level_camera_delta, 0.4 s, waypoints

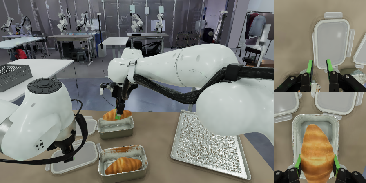R -107 463 688, -26 96 -5, -17 1 99, 63. L -253 464 430, -13 95 30, -40 -32 86, 28. Camera 573, 0 44 90, 100 1 0

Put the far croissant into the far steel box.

R490500499501498500460 L500500500500500500501
